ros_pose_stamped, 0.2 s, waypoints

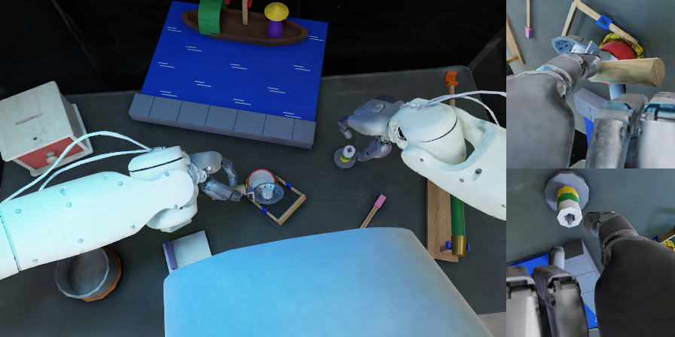R 477 -212 87, 0 0 -100, -98 -19 0, 35, tips -44 -74 199, -40 -115 198, -20 -77 98, -1 -80 91, 17 -86 81. L 392 56 111, -31 -47 -83, 85 26 -47, 16, tips -43 86 193, -42 110 193, -20 75 101, 1 78 94, 18 84 83. Camera 173 44 791, 36 -4 -93, -11 -99 0
right_pose: {position: {x: 0.4766, y: -0.2122, z: 0.0871}, orientation: {x: -0.770, y: 0.638, z: 0.001, w: 0.001}}
right_gripper: {position: 0.0345}
right_thumb: {thumb_x: -0.0436, thumb_y: -0.0740, thumb_z: 0.1994}
right_index: {index_x: -0.0400, index_y: -0.1153, index_z: 0.1982}
right_middle: {middle_x: -0.0202, middle_y: -0.0769, middle_z: 0.0983}
right_ring: {ring_x: -0.0006, ring_y: -0.0800, ring_z: 0.0914}
right_little: {little_x: 0.0168, little_y: -0.0863, little_z: 0.0809}
left_pose: {position: {x: 0.3920, y: 0.0560, z: 0.1113}, orientation: {x: 0.532, y: 0.794, z: -0.295, w: 0.001}}
left_gripper: {position: 0.0156}
left_thumb: {thumb_x: -0.0427, thumb_y: 0.0858, thumb_z: 0.1930}
left_index: {index_x: -0.0423, index_y: 0.1100, index_z: 0.1934}
left_middle: {middle_x: -0.0203, middle_y: 0.0753, middle_z: 0.1006}
left_ring: {ring_x: 0.0005, ring_y: 0.0778, ring_z: 0.0945}
left_little: {little_x: 0.0183, little_y: 0.0839, little_z: 0.0829}

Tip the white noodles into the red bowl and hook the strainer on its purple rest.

right_pose: {position: {x: 0.4763, y: -0.2119, z: 0.0869}, orientation: {x: -0.770, y: 0.638, z: 0.002, w: -0.003}}
right_gripper: {position: 0.0364}
right_thumb: {thumb_x: -0.0431, thumb_y: -0.0752, thumb_z: 0.1990}
right_index: {index_x: -0.0395, index_y: -0.1140, index_z: 0.1978}
right_middle: {middle_x: -0.0203, middle_y: -0.0769, middle_z: 0.0983}
left_pose: {position: {x: 0.3933, y: 0.0541, z: 0.1096}, orientation: {x: 0.479, y: 0.808, z: -0.342, w: -0.035}}
left_gripper: {position: 0.0000}
